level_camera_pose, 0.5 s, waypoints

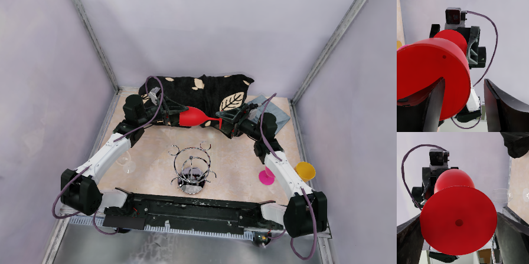R 92 666 485, -79 5 61, 5 100 -2, 78. L -48 626 493, 91 3 41, 2 -100 3, 44. Camera 1000, 1 84 54, 100 -1 0
R523667371421505561505600498078 L488657373591503541502400503044

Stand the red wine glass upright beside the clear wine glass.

R523667371419505559505600498063 L488657374591503541503400501044
